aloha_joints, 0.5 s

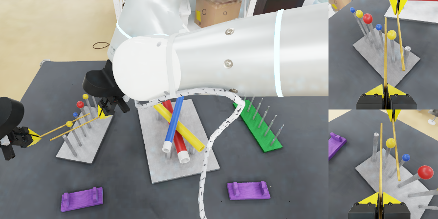R joints 32 -71 4 78 -16 41 -74, 596 186 104, -15 47 -87, 83 54 15, 3. L joints 20 -7 5 126 38 70 58, 518 352 105, 39 -32 -87, -82 -54 -16, 4. Camera 183 23 592, 66 -1 -75, -2 -100 -1
[0.356, -0.128, 0.082, 2.204, 0.666, 1.223, 1.019, 0.04, 0.553, -1.247, 0.064, 1.365, -0.288, 0.723, -1.298, 0.04]

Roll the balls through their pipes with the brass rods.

[0.354, -0.125, 0.083, 2.211, 0.676, 1.225, 1.008, 0.00, 0.551, -1.262, 0.064, 1.339, -0.288, 0.714, -1.301, 0.00]
